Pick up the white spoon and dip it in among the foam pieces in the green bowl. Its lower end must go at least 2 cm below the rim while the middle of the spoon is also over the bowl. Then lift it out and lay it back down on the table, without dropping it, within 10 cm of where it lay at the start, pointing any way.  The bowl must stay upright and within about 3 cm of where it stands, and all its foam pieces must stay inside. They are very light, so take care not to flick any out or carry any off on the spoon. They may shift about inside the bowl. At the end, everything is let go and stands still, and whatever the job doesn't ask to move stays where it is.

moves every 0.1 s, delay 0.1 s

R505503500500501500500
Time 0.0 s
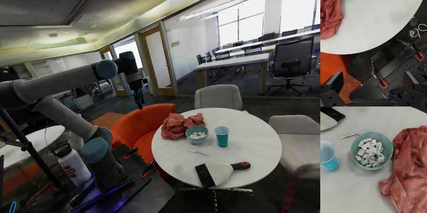C523 R453571431498600499501499400085

R510507499500502500500
R524517497500505500500
R534526496500507500500
R547537495500510500500
R553542494500512500500
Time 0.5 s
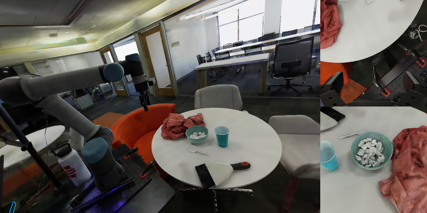C523 R465578430499600500493500400085

R557547493500513501500
R557549493500513501500
R555552494500513501500
R554553494500513500500
R552555494500513500500
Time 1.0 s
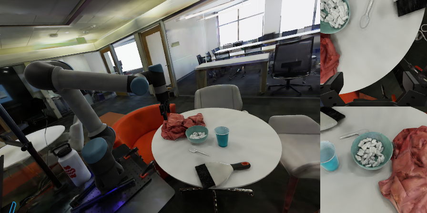C523 R491600428499600500473500404085

R551556494500513500500
R548558494500513500500
R547560495500513500500
R542561495500512500500
R540562495500512500500
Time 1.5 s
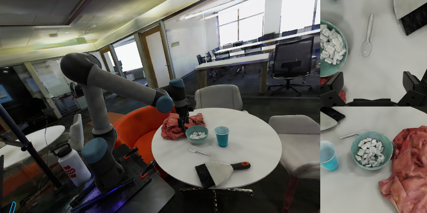C523 R514625426500600500455500411085

R531557495500511500500
R526552496500510500500
R515537498500507501500
R510526498500505501500
R503512499
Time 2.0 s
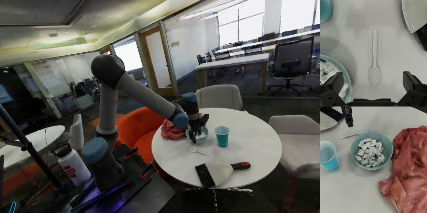C523 R525645425500600500443500418085

R500506499
R499502499
R499502499
R499501499
R499501499
R499501499
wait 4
R499507499500500500460
R500512498500500500460
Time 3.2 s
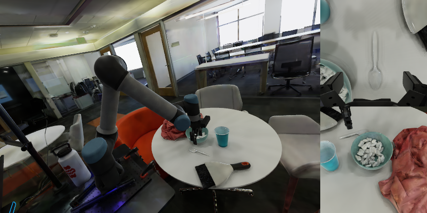C523 R525647425500600500442500418083

R500527497500499500460
R501537497500499500462
R500545498500499500476
R501544499500500500488
R500534499
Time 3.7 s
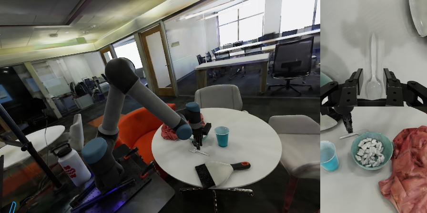C523 R525663424500600500443500418030

R500523499
R500512500
R500509500
R501505500
R501502500
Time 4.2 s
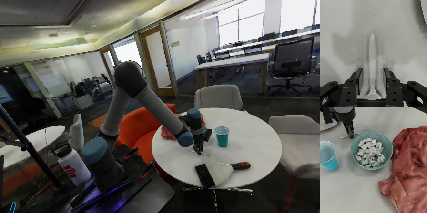C523 R525670423500600500443500418030

hold
hold
hold
R501500500500500500470
R500499500500500500470
R500499500500500500472
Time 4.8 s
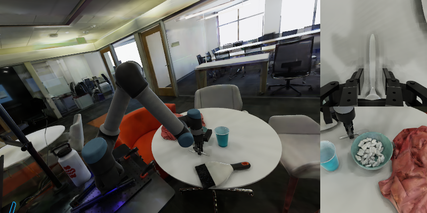C523 R525670423500600500443500418013

R500499500500500500487
R501499501500500500492
R500500501500500500492
R500494500500500500492
R500488500
R501470503499500499492
R502457505498500498492
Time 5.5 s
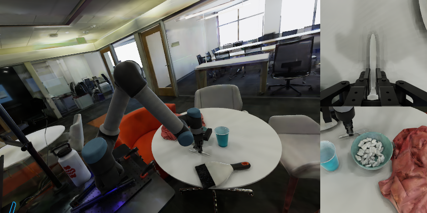C523 R525666423500600500443500418008

R507442513492500489492
R511437519487500481492
R515442530482500473492
R518451535480500471492
R521465546479500470492
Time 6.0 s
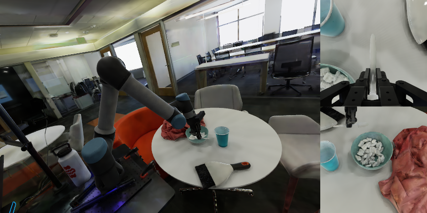C523 R530641433529594480443500418008

R524473551479500470492
R523488553483500477492
R522496550487500483492
R515502536494500492492
R510503525497500496492
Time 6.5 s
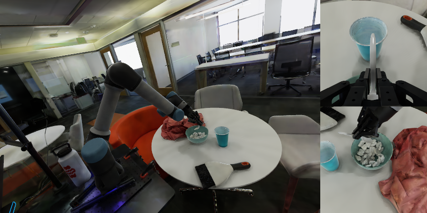C523 R540635454557571460443500418008

R503502510
R501502506
hold
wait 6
R500505500
R500511500
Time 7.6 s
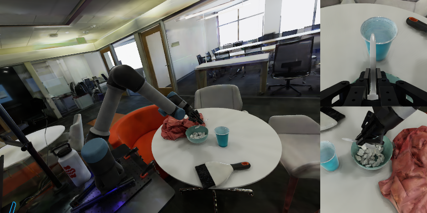C523 R541635457558571459443500418008

R500521500
R500528500
R501529500
R501525500
R501518500
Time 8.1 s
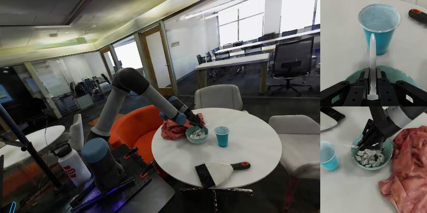C523 R541645457557571459443499418008

R500514500
R500511500
R500510500
R501506500
R501502500
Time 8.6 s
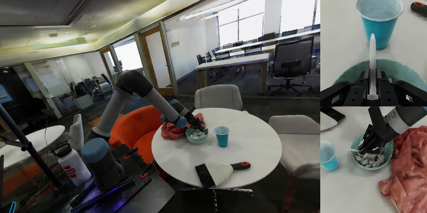C523 R541652457557571459443499418008

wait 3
R500496500
R500492500
R500483500
R500477499
R500468499
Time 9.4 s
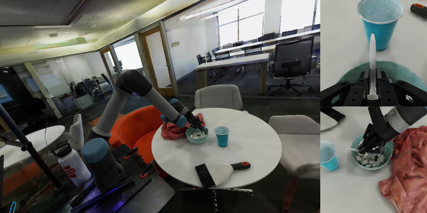C523 R541648457558571459443499418008

R500462500
R500466500
R500474499
R500487499
R500493499
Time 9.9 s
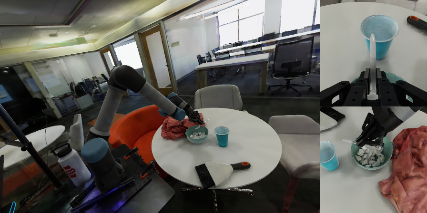C523 R541636457558571459443499418008

R500498499
R500498499
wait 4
R497499494
R495498489
R488498474504500504492
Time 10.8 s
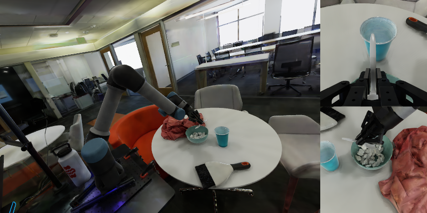C523 R541635456558571459443499418008

R483498464507500509492
R476504451513500518492
R474510448517500524492
R475523449521500528492
R477531454522500529492
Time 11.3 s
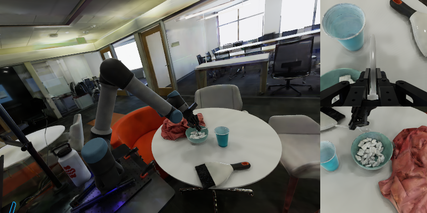C523 R530638435534591476443500418008

R481545463520500528492
R484553469518500526492
R490557480512500517492
R494555487507500509492
R497541495502500503492
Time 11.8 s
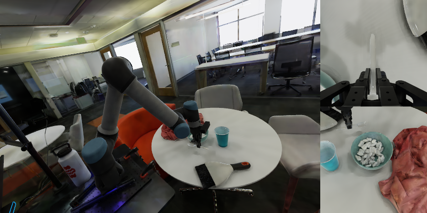C523 R524661422501600499443500418008

R498530497
R499517499
R500514500
R500508500
R500505500
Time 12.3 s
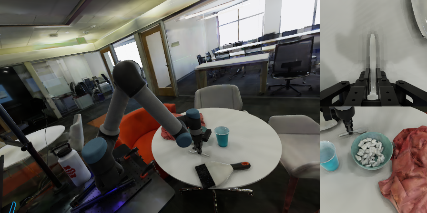C523 R523669421500600500443500418008

R500502500
R500502500
hold
hold
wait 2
R501500500500500500522
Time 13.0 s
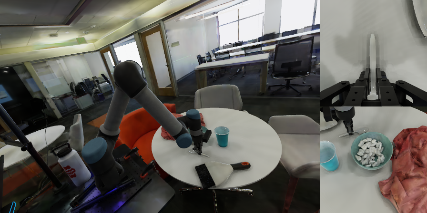C523 R523670421500600500443500418008

R501500500500500500522
R500494500500500500522
R499488500500500500511
R500471500
R500458500
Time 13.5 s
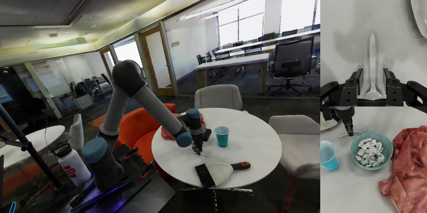C523 R523666421500600500443500418030

R500448500
R500447500
R501459500500500499540
R501472500500500499540
R501487501500500500540
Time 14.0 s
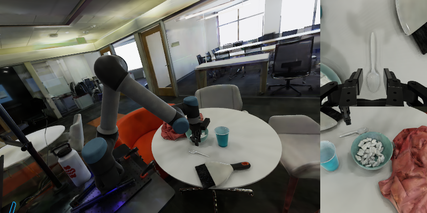C523 R523647421500600500443500418043

R501493501500500500540
R501497500500500500530
R500498500500500499518
R500498500500500500506
R500498501
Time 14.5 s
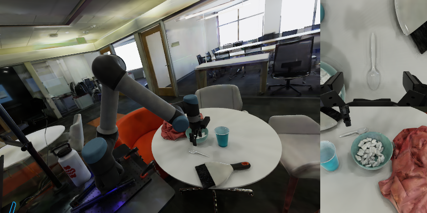C523 R524646421500600500443500418085

R500498501
hold
hold
hold
hold
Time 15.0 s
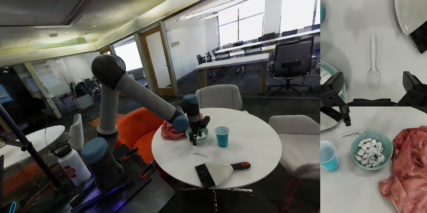C523 R524645421500600500443500418085

hold
hold
hold
hold
hold
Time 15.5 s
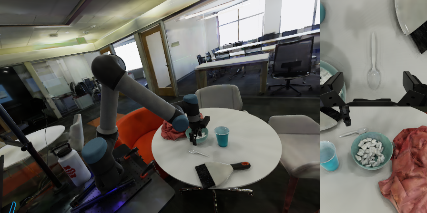C523 R524645422500600500443500418085

hold
hold
hold
hold
hold
